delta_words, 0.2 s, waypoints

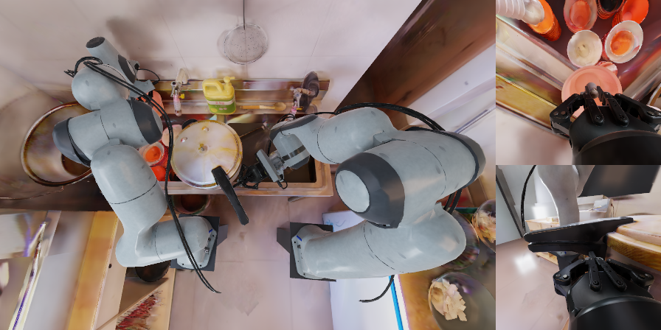R -65 765 133, -86 17 -48, -49 2 87, 0. L -549 817 590, 0 100 -3, -83 -1 -56, 25. Camera 911, -2 96 28, 100 2 0

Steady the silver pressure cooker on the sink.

R left 3 down 8 near 1 tipaway 1 open 1 L left 8 down 32 away 15 tipaway 1 close 25
